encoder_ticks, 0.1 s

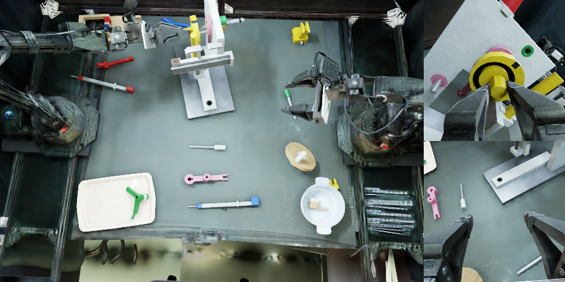R joints -10 -48 65 7 11 -1, 41 -180 192, 11 86 -49, 98 -18 -11, 64. L joints 43 -9 53 39 -53 -72, 199 87 234, 22 -98 -1, -68 -16 71, 20. Camera -303 -5 972, 27 2 -96, 4 -100 -1
1935,1501,2790,2132,2176,2034,64,2540,1951,2654,2493,1447,1234,20

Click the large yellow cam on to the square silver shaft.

1935,1501,2790,2132,2176,2034,64,2542,1955,2651,2491,1439,1230,0
